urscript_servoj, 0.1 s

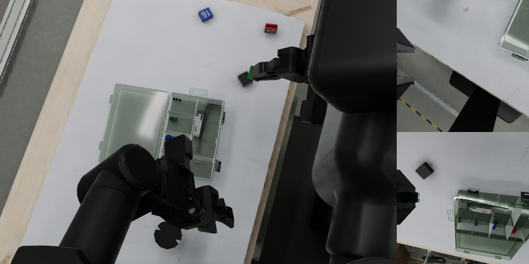R joints 10 -54 86 -133 72 77 19, 147 -172 128, 64 7 -77, 74 22 64, 14. L joints -87 30 -130 -107 121 64 18, 144 170 152, -52 10 -85, -76 -51 40, 31. Camera 176 216 1103, 7 -22 -97, -96 -29 0
servoj([0.1766, -0.9405, 1.5069, -2.3233, 1.2606, 1.3361, 0.3296]) # right
rq_move(221) # right
servoj([-1.5180, 0.5320, -2.2623, -1.8756, 2.1068, 1.1156, 0.3120]) # left
rq_move(180) # left

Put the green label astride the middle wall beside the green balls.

servoj([0.0755, -0.9350, 1.4709, -2.3692, 1.1819, 1.2611, 0.5066]) # right
rq_move(238) # right
servoj([-1.5351, 0.6102, -2.2139, -1.9696, 1.9038, 1.1114, 0.1911]) # left
rq_move(179) # left
